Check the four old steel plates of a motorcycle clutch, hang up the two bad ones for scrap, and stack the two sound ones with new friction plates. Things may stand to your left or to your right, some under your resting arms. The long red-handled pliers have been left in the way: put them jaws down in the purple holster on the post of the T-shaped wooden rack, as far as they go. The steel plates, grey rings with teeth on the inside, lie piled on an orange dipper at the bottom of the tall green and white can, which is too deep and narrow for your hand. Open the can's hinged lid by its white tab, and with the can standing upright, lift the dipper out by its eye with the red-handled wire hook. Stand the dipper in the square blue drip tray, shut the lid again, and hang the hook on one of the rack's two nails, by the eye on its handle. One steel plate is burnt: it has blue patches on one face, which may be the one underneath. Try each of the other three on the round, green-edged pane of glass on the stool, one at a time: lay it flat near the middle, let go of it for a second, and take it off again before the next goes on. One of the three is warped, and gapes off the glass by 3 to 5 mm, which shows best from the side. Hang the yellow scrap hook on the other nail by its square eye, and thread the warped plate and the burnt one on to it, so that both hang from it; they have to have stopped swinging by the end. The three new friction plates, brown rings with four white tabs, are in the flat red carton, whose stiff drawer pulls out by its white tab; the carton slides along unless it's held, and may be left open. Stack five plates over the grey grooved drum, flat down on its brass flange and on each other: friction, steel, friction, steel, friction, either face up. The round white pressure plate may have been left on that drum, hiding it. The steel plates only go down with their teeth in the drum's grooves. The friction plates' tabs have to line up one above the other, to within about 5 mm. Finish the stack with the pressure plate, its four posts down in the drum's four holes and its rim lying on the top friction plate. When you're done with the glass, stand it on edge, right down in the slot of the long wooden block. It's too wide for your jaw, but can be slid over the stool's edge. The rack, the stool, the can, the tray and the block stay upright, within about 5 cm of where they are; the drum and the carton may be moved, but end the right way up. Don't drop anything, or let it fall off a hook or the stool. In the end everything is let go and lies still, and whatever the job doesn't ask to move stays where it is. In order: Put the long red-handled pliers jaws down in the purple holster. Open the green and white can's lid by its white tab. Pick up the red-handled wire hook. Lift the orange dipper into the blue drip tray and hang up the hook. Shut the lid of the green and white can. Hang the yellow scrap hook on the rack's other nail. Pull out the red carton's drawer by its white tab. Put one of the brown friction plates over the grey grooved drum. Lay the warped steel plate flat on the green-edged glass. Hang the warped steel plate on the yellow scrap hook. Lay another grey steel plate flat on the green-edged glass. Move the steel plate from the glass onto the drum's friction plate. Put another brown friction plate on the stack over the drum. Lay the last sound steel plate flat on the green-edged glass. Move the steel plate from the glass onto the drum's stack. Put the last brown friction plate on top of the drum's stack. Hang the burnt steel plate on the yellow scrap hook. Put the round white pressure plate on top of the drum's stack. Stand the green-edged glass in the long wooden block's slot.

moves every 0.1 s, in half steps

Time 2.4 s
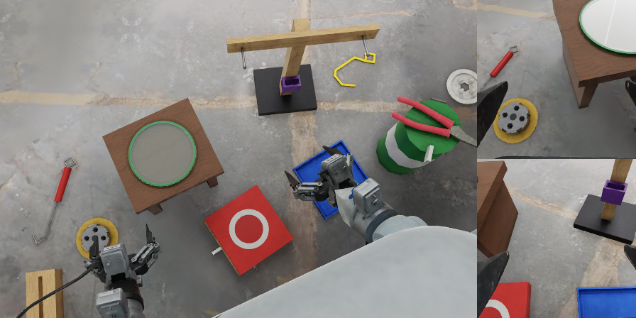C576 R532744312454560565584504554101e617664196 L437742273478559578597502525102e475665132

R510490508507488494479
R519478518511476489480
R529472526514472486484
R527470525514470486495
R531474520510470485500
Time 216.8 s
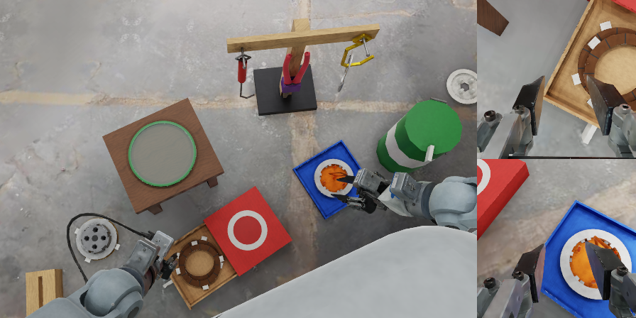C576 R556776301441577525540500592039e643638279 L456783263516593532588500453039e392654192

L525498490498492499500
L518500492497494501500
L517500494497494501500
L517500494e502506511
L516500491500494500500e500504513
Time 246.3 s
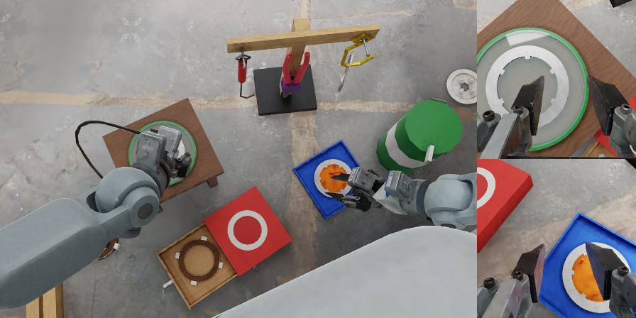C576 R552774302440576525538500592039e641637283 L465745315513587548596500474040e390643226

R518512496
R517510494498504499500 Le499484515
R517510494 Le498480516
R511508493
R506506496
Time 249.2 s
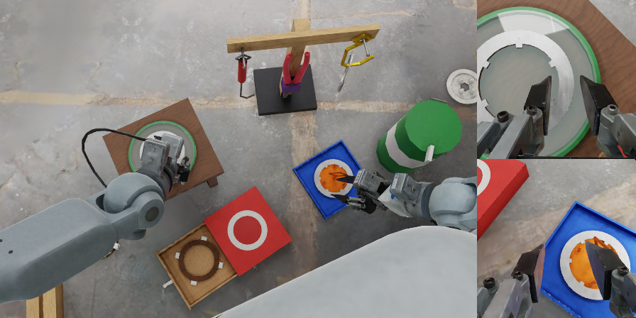C576 R556776301441577526540500592039e641637283 L465756315513587548596500474027e393645230

hold
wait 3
L500500500500500500473
L500500500500500500473
L498500499500500500484
L498500499500500500487
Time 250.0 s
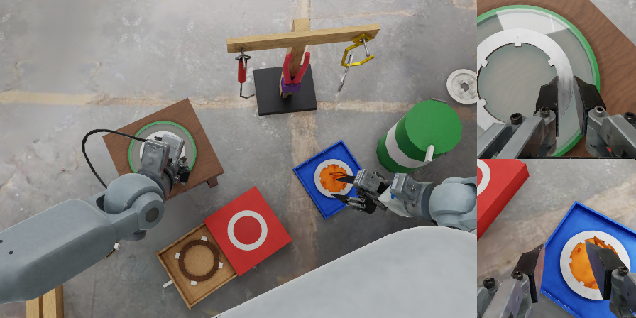C576 R556776301441577526540500592039e641637283 L465757314513587548596500474014e392645229

L500500500500500500487
L500500500500500500487
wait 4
L496476499
L494454498503500499490
L475446499510500497490
L456454492513500494490
L441468476511500493490
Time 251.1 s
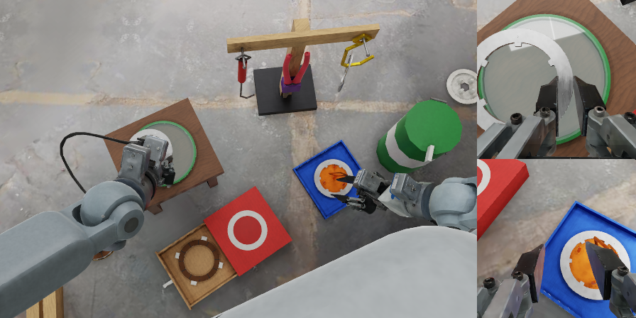C576 R556776301441577526540500592039e641637283 L459749313515584552597499474014e388640222

L444474468511500493490
L464484478506500496490
L471490468501502496490e492486441
L469488456504504495490e493482427
L458496446502502494490
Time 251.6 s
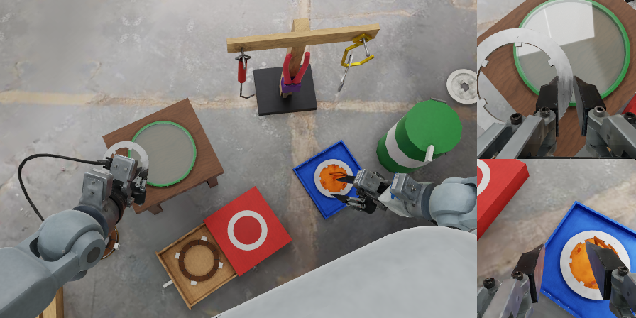C576 R556776301441577526540500592039e641637283 L447745305518581556596497473014e384633204

L468498443500502494490
L467500441500502496490
L466502438498502495490
L479500460
L477508464
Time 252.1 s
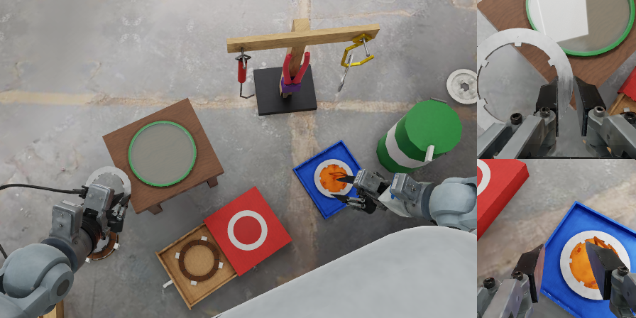C576 R556776301441577526540500592039e641637283 L438745291523580555596493471014e384627189

L472516455499502497490
L465524446
L463534456496498500490
L468546460
L472544466496498500490
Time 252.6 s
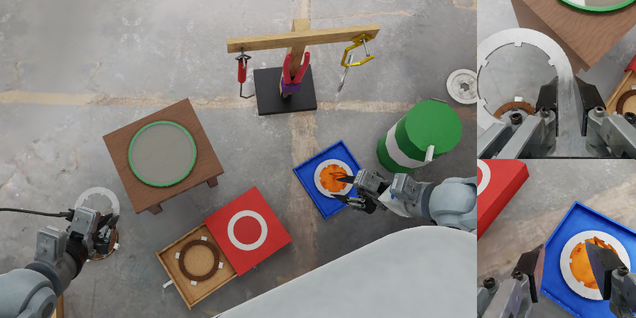C576 R556776301441577526540500592039e641637283 L430753279524581553595491471014e385625184

L474552473495498502490e502520501
L477560481497496503490e502530511
L475564480494496504490
L475564480494496504490
L474564484496496505490
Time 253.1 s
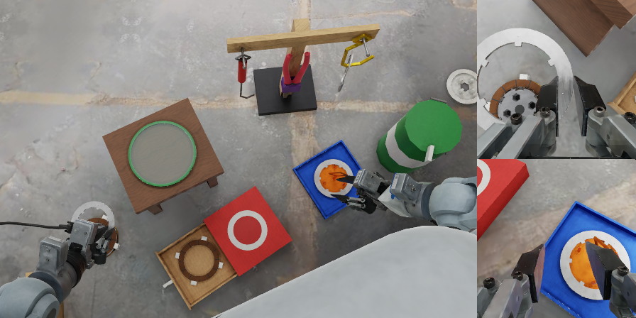C576 R556776301441577526540500592039e641637283 L425768274520584551596493474014e385631187

L477562481494496504490
L483540487
L488532493499496502490
L488532491499496502490
L491532490497498503490
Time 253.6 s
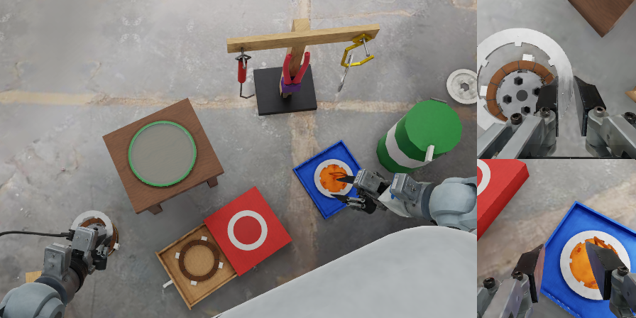C576 R556776301441577526540500592039e641637283 L421777271517585549597494477014e386636191

L489524494
L493520497e504516500
L493516495e503514497
L494514498497498501490
L497512501
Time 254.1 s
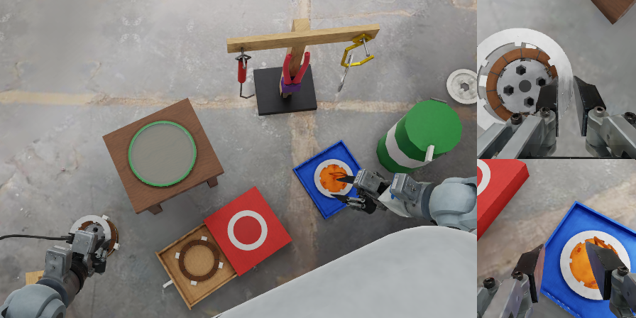C576 R556776301441577526540500592039e641637283 L419782269515587548597495478014e386639192

L497512501
L494512498
L498508499
hold
hold
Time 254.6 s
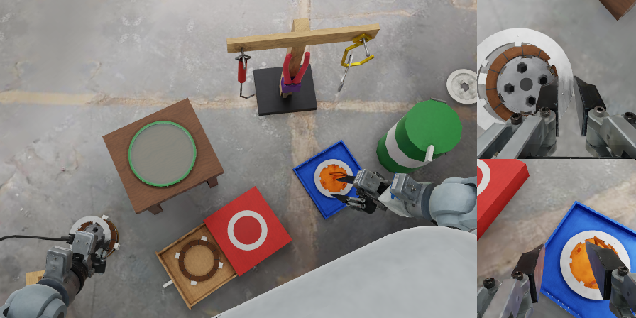C576 R556776301441577526540500592039e641637283 L418784269515587548597496478014e387640193

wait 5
L500516500
L500528500
L499530497
L497524497
L497518497
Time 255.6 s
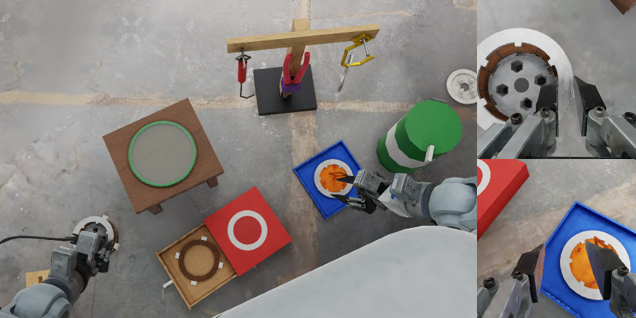C576 R556776301441577526540500592039e641637283 L419790269515586548597495478014e388644195

L499514497
L498514499
L500516500
L500516500
L498514499
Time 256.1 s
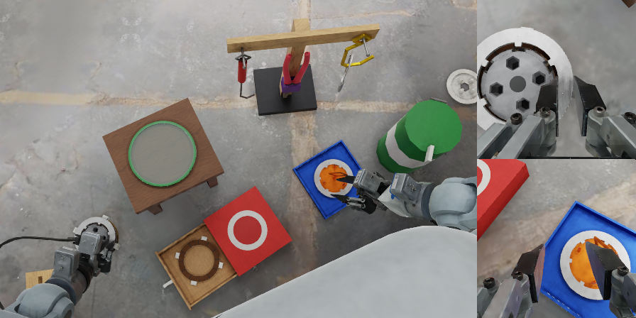C576 R556776301441577526540500592039e641637283 L419793269515587548597495478014e389646197

L498508499
hold
hold
hold
hold
L500500500499498502514
